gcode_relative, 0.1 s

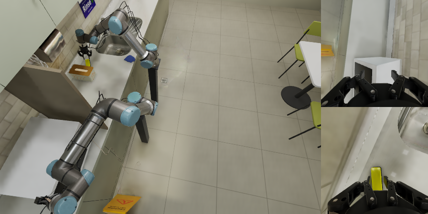R 703 -171 64, 17 8 -98, -88 -44 -19, 48. L 222 1077 318, 69 7 -72, 71 9 69, 88. Camera -353 928 1293, 10 -47 -87, -98 -21 0

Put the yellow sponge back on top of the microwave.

T1 G91 G1 X-0.2 Y1.2 Z-0.5 A-0.2 B0.4 C0.3 S70.1
